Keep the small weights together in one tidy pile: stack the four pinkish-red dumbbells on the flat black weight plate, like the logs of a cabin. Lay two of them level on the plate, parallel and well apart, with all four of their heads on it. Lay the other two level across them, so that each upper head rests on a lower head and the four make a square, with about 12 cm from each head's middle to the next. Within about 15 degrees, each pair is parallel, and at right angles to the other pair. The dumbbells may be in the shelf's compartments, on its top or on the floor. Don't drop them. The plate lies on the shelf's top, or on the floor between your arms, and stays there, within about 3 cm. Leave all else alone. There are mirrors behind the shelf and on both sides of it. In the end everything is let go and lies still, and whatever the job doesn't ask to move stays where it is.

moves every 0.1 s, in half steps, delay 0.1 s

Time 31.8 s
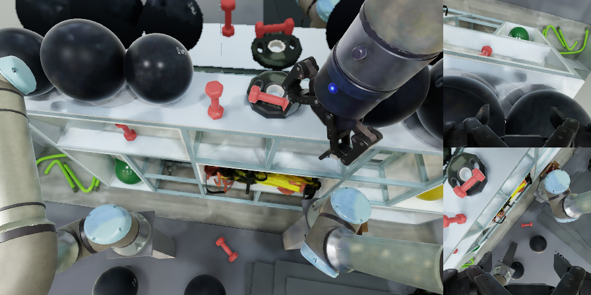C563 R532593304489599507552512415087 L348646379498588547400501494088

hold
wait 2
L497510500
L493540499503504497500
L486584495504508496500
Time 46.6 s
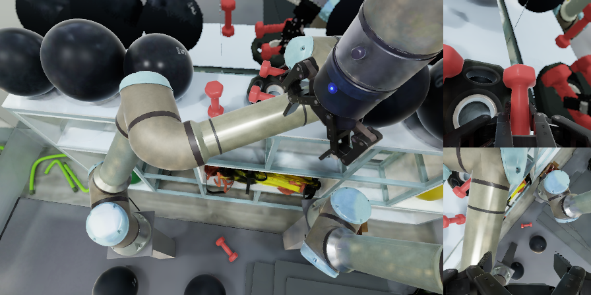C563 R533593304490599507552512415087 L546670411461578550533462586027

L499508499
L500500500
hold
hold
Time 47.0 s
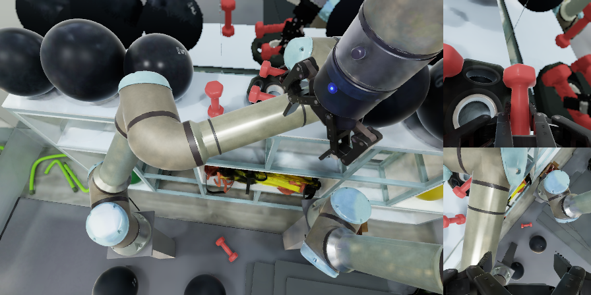C563 R533593304490599507552512415087 L546670411461578550533461586027

hold
L500502500500500500523
L500502500500500500523
L500498500500500500523
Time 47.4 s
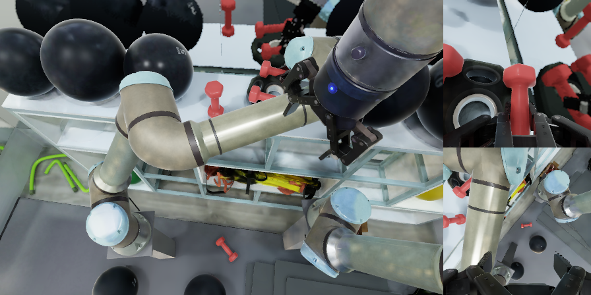C563 R533593304490599507552512415087 L546670411461578550533461586035

L500496497500500500515
L505488491
L510482487
L521464475
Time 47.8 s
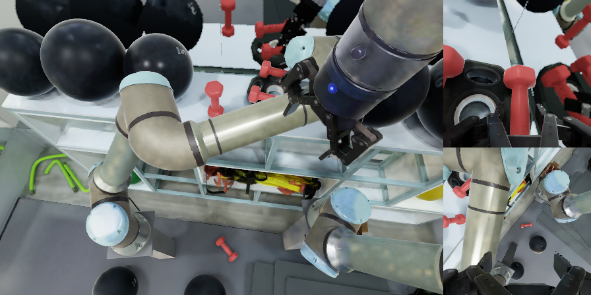C563 R533593304490599507552512415087 L547668410461578550533461586050

L525456468
L533442459
L534438458
L525460471
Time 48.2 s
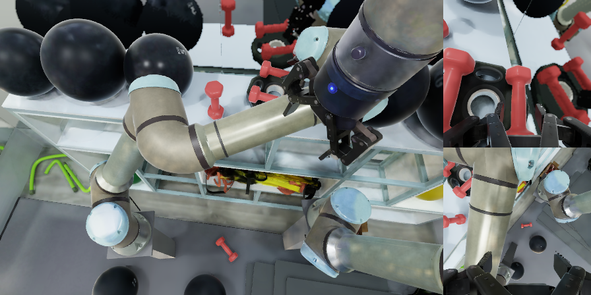C563 R533593304490599507552512415087 L552658404461578550533461586050

L510486487
L500504497
hold
hold
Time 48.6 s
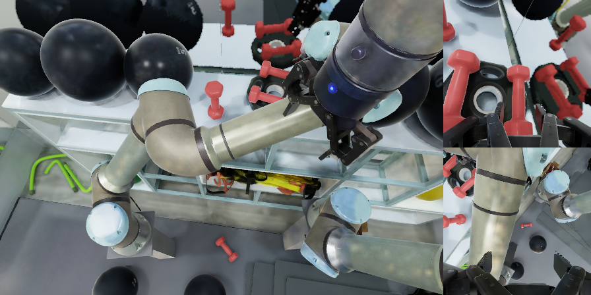C563 R533593304490599507552512415087 L553656402461578550533462586050

hold
L491500497502500504500
L469500492506504520500
L439498486515508539500
L419490481521514556500
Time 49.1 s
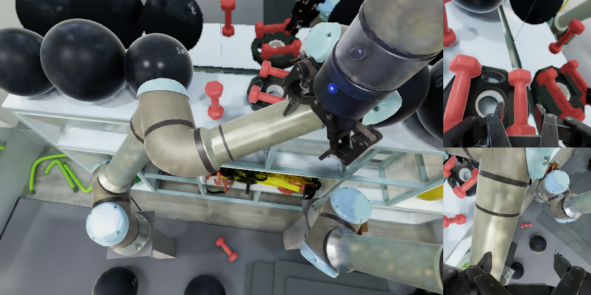C563 R533593304490599507552512415087 L549656401456573552537462585050

L416478481526522566500
L425466484527530570500
L443460485526534566500
L464462488521534559500
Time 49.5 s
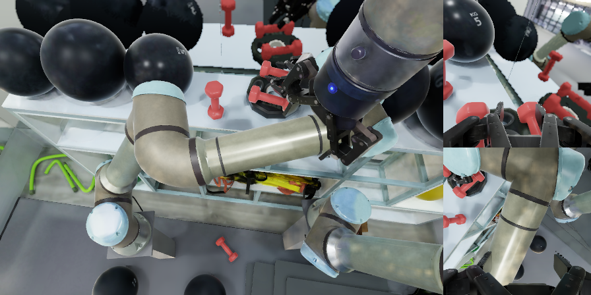C563 R533593304490599507552512415087 L533651398441537572567472569050

L481470491516530548500
L493480493509522531500
L497490497505510513500
hold
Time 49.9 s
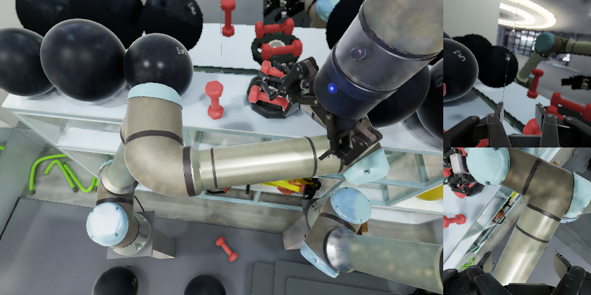C563 R533593304490599507552512415087 L531647396446519582580484557050

hold
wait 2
L496504493
L482510469497502503500
L459522439495504506500
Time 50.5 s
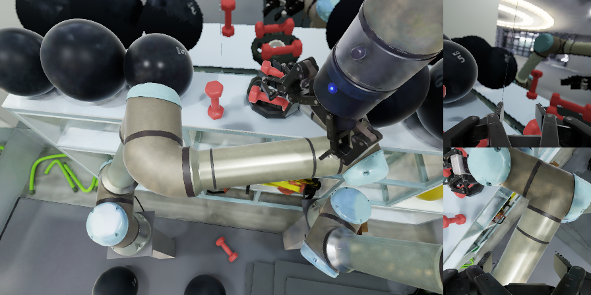C563 R533593304490599507552512415087 L530648395446518582581484557050

L434530413493506510500
L412540403493506513500
L397546402493506513500
L387550413493506513500
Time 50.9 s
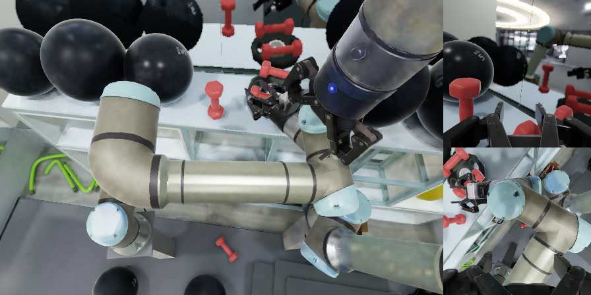C563 R533593304490599507552512415087 L516655378448518583584493554050

L389550425495506511500
L406542445495506509500
L438528466497504506500
L471512487
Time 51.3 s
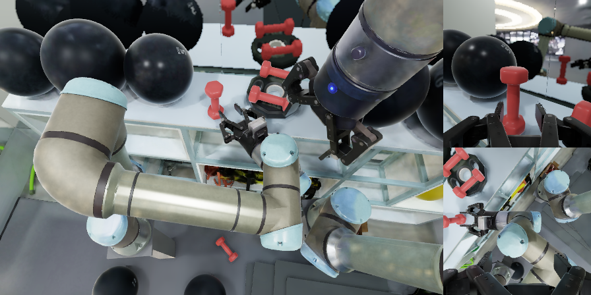C563 R533593304490599507552512415087 L498663367450518585586500551050

L493504496
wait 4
L495502511
L491504521501502501500
L485504530
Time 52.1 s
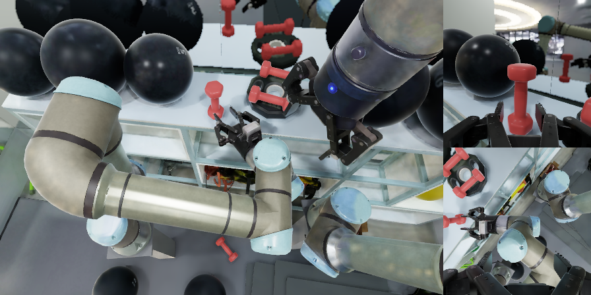C563 R533593304490599507552512415087 L497664368450517585586500551050

L485504530503504503500
L487504526
L488506524
L487506526501502501500
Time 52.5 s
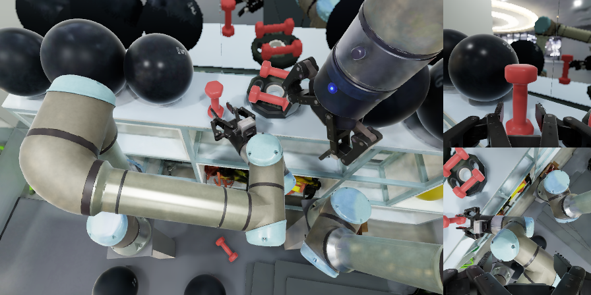C563 R533593304490599507552512415087 L494665372451515586587501549050

L485506530
L485504530
L488504524
L488504524
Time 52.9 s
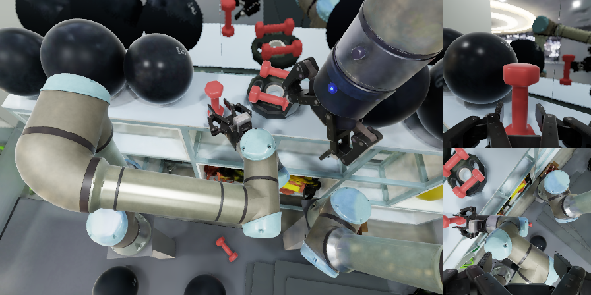C563 R533593304490599507552512415087 L492666377452514586587501549050

L487504526
L485504527
L489502517
L493502513
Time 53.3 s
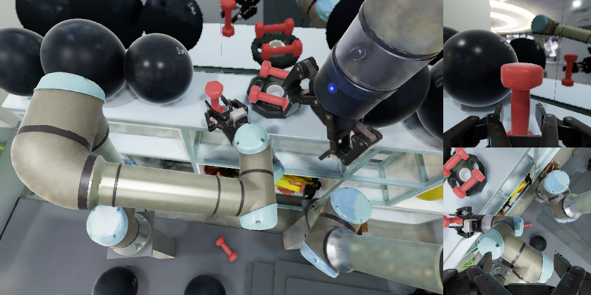C563 R533593304490599507552512415087 L489666382452514586587501549050

L495500511
L497500509501502501491
L500500503501502501491
L500498500500500500484
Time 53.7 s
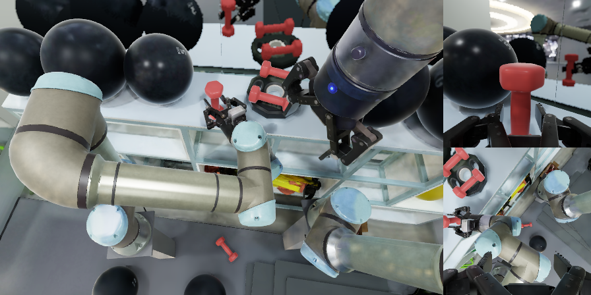C563 R533593304490599507552512415087 L489666383452514587588501548045

L500498500500500500492
L500498500500500500460
L500498500500500500466
L500498500500500500467
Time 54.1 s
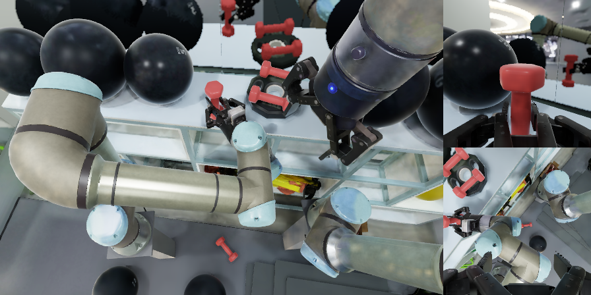C563 R533593304490599507552512415087 L489666383452514587588501548030

L500496500500500500473
L500488500500500500473
L500482500500500500473
L500470500
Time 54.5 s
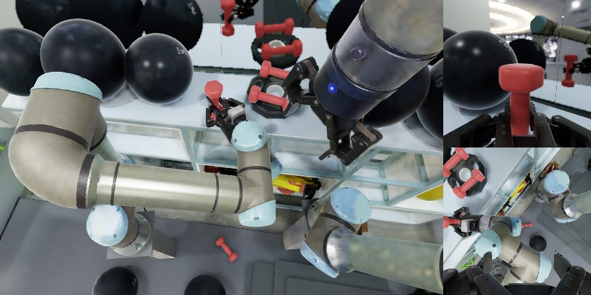C563 R533593304490599507552512415087 L489665383452514587588501548027

L500464500
L501462501
L500466500
L500478500
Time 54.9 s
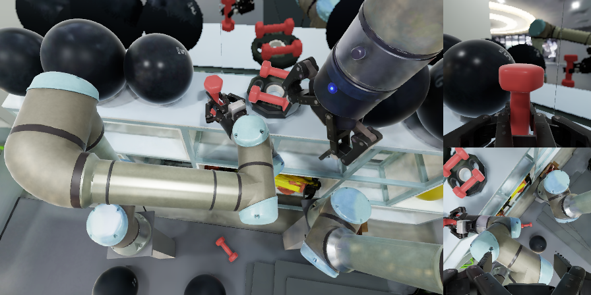C563 R533593304490599507552512415087 L489659383452514587588501548027

L500490500
hold
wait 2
L496498502501496493490
L483500500501486479490
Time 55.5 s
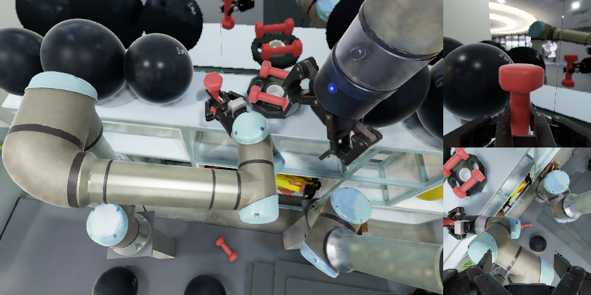C563 R533593304490599507552512415087 L489657383452514587588501548027

L466504498500470456490
L453508491500454434490
L456512486499440417490
L470514480497430404490
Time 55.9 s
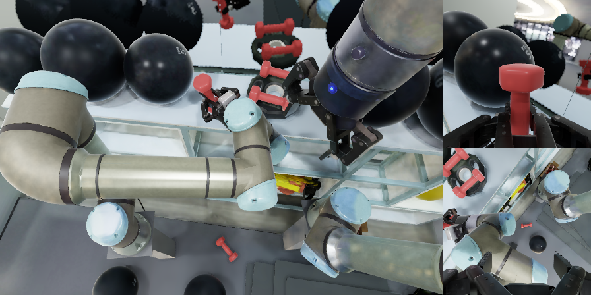C563 R533593304490599507552512415087 L483658382442530575572476565027

L492512476497424395490
L519502474494422390490
L546482477491424390490
L569458482488428393490
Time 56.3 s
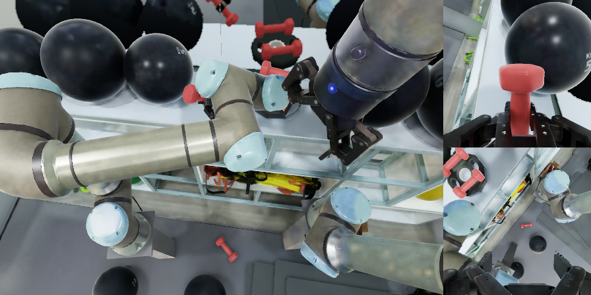C563 R533593304490599507552512415087 L483660378447572545507451587027

L579434489487436400490
L579418495488446411490
L568410501489458424490
L552420503491470442490
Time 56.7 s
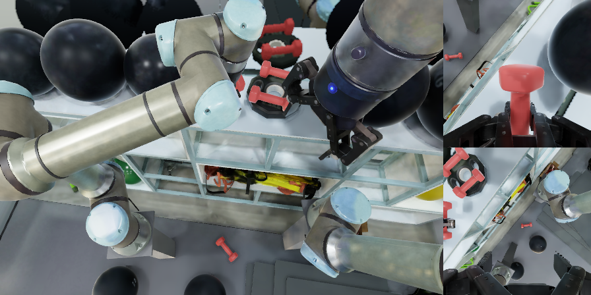C563 R533593304490599507552512415087 L496648376487596524447473580027

L531444502495482465490
L516474501498494484490
L504492501
hold
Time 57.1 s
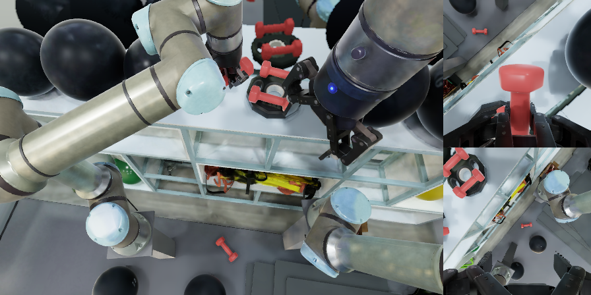C563 R533593304490599507552512415087 L502639376505598521435488575027

hold
hold
L514502502499496499490
L555508511491486495490
L614518525484474488490
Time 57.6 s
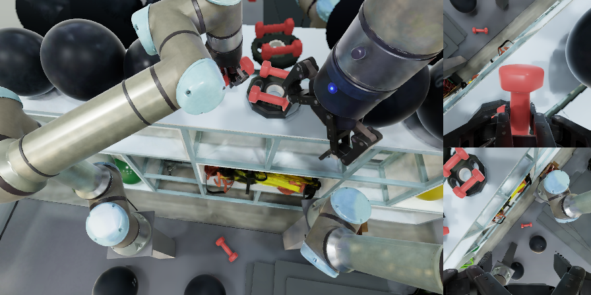C563 R533593304490599507552512415087 L505640376506598520433489573027

L661530539475462482490
L685546548473456480490
L688560551470454480490
L673568550470458482490
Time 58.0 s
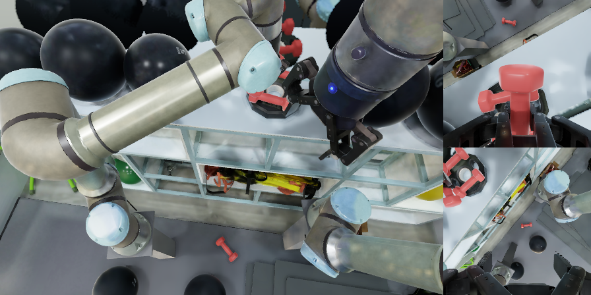C563 R533593304490599507552512415087 L532645383514599508418507557027

L638564543474466487490
L590546530483478492490
L540522513494490497490
L510504504
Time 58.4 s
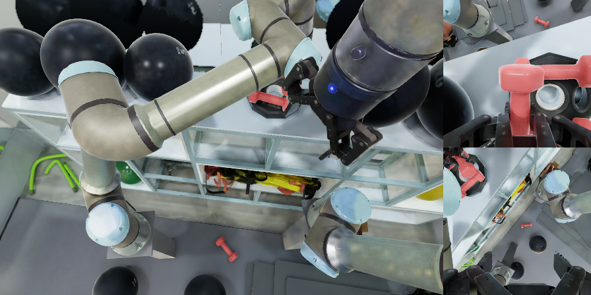C563 R533593304490599507552512415087 L555655390521598497410520538027

hold
hold
hold
L504506498498500493490
L507510498498498487490
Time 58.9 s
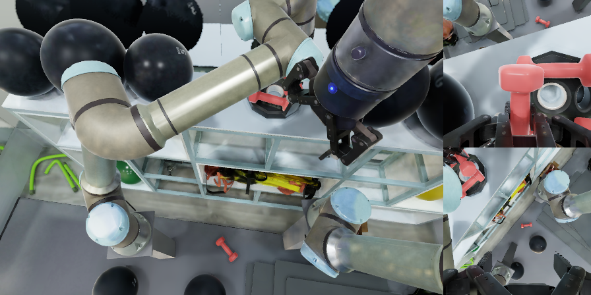C563 R533593304490599507552512415087 L556656390521598497410521537027

L507514498500498483490
L506512500500496483490
L503514500500498489490
L500514500
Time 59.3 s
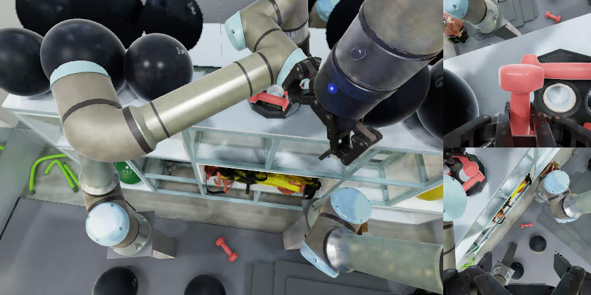C563 R533593304490599507552512415087 L557658390531595497412530536027

L497514500
L497512500
L500500500
hold
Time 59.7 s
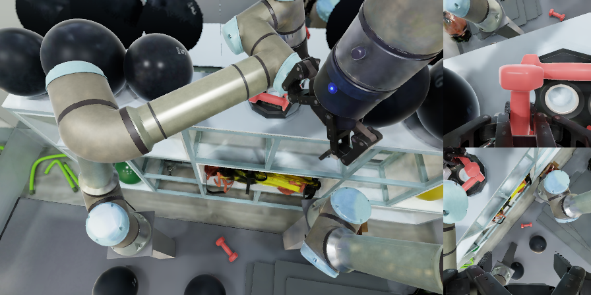C563 R533593304490599507552512415087 L557659390532595497412531536027

hold
hold
L500502500501500499523
L500502500501500499523
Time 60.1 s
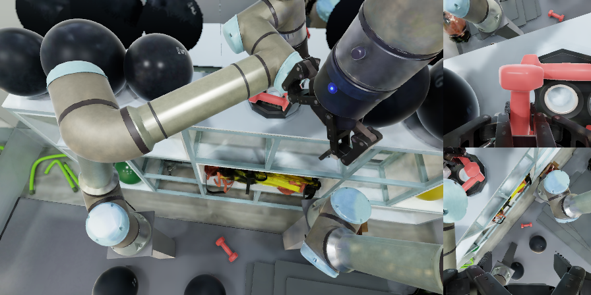C563 R533593304490599507552512415087 L557659390532595497412531536027

L500498500501500499523
L497494500500500500515
L494486500
L492478500
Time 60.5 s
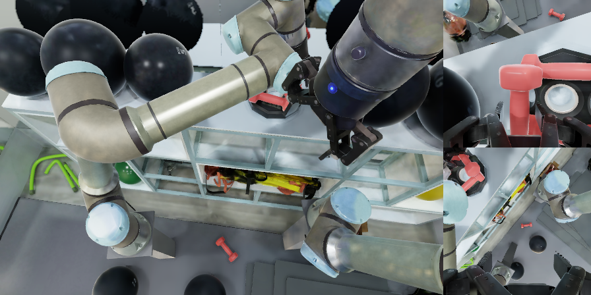C563 R533593304490599507552512415087 L557658390532595497412531536050

L484456502
L480440503
L475424504
L472420504
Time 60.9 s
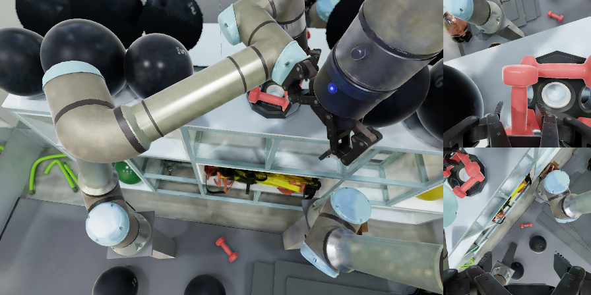C563 R533593304490599507552512415087 L555650390532595497412531536050

L480448503
L492478503
hold
hold
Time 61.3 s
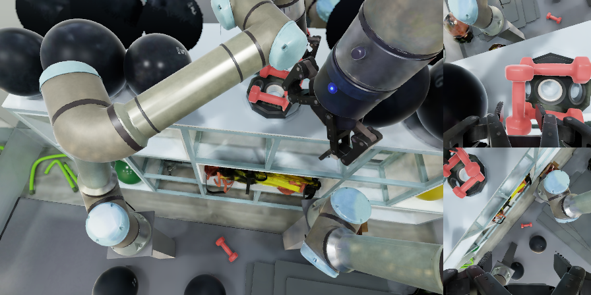C563 R533593304490599507552512415087 L552642390532595498412531536050

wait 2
L497502492500504500500
L489508465499512499500
L478516430500524497500
L466524393500534494500
L451534371500542494500
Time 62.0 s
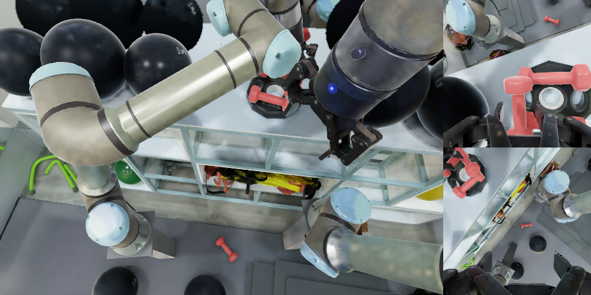C563 R533593304490599507552512415087 L549644383533594494416532544050

L438546356500548492500
L426556351500550492500
L418562354500550489500
L416564368500546492500
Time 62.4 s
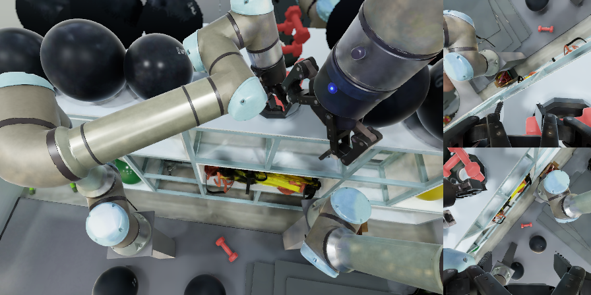C563 R533593304490599507552512415087 L538653357534593484434536566050

L422562388501540490500
L437552413501532493500
L459534445500520494500
L482514475499510499500
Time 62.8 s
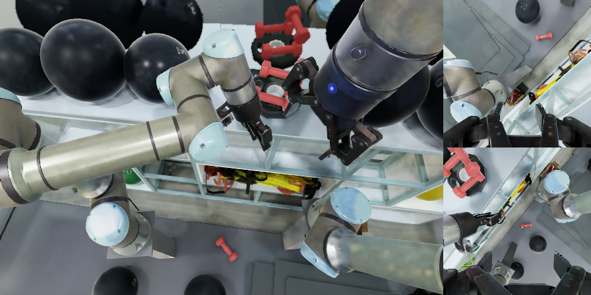C563 R533593304490599507552512415087 L524664338534591476454539580050

L496502493
hold
hold
hold
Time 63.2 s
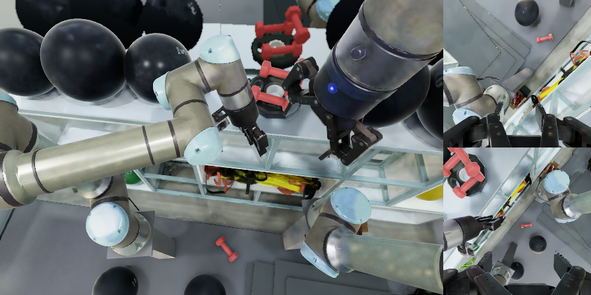C563 R533593304490599507552512415087 L523665336534591474456539581050

L510518498501502501500
L538564489503512503500
L570634473504526507500
L589704452505538513500
L587758431506548517500
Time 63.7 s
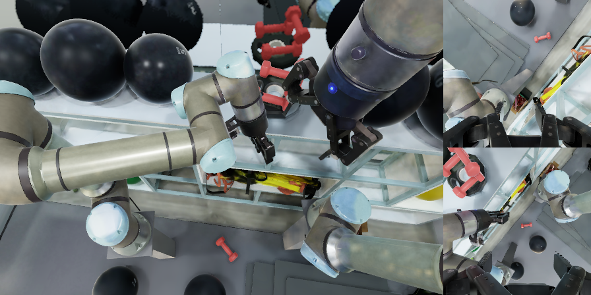C563 R533593304490599507552512415087 L531680333529592473464537586050

L570794412508554518500
L535696437506536511500
L509700432505536513500
L488718423505542513500
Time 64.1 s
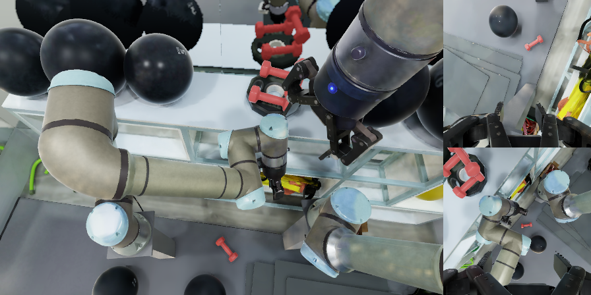C563 R533593304490599507552512415087 L542724320512595471486531594050

L487692430505536513500
L469666437505532510500
L456658442502532510500
L439682434502538513500
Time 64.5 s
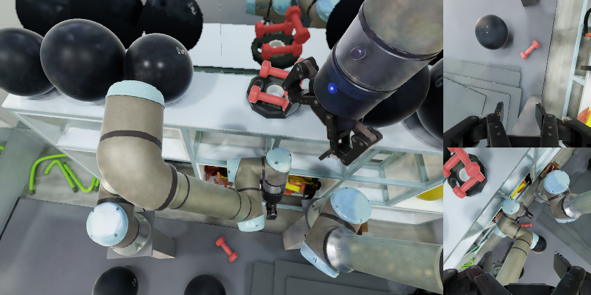C563 R533593304490599507552512415087 L537763305497596472509528596050

L456610462502524507500
L478550482503510503500
L493512496
hold
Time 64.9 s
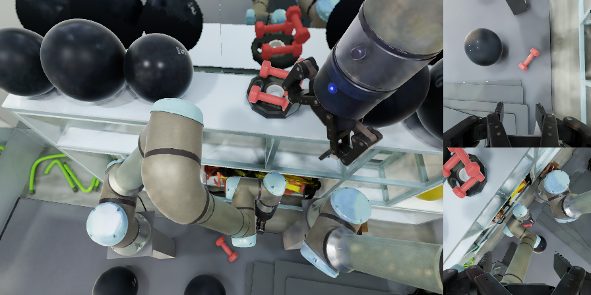C563 R533593304490599507552512415087 L532777300491596474518528594050

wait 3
L501508499
L508528497499504499500
L515558495498510496500
L522590491498516493500
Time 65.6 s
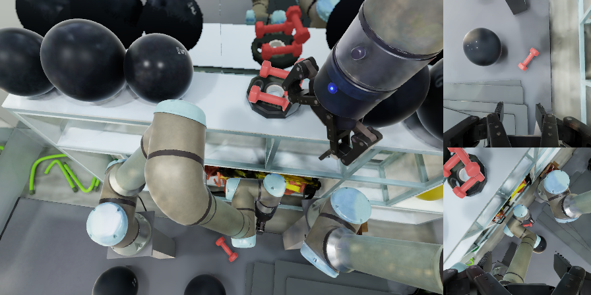C563 R533593304490599507552512415087 L533780300491596474519528594050

L519620488498520493500
L515648487500522492500
L505668486498524490500
L491684483498526487500
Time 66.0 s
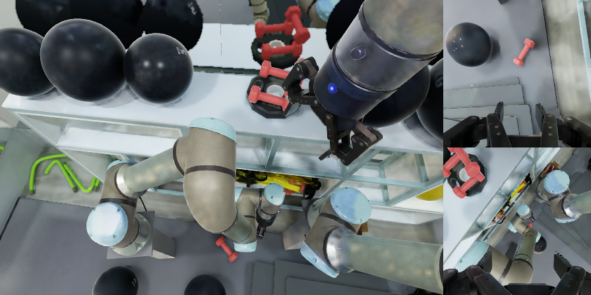C563 R533593304490599507552512415087 L536802298493596474532527591050

L474694484498530487500
L453700483498530487500
L435698488498530487500
L416692490498530487500
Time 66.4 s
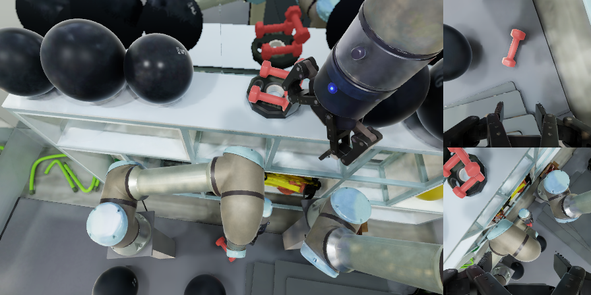C563 R533593304490599507552512415087 L531837295496596474550524583050

L402678493500530489500
L392662495500528489500
L390640497501524490500
L394616499500520492500
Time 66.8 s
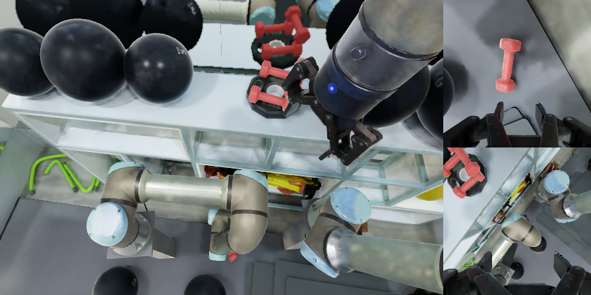C563 R533593304490599507552512415087 L514869294499596474566520572050

L407590500498518493500
L426566502500514494500
L452540501500508497500
L477518501
